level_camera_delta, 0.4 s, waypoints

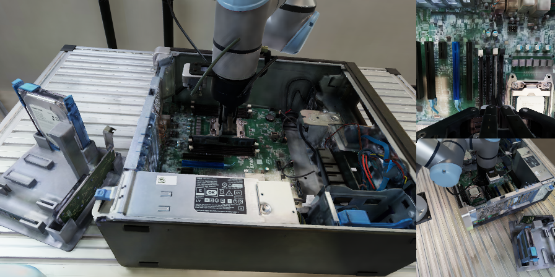R 65 396 388, 0 100 1, 1 -1 100, 2. Camera 448, 6 72 69, 100 -8 0

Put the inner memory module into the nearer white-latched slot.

R500501500500500500513
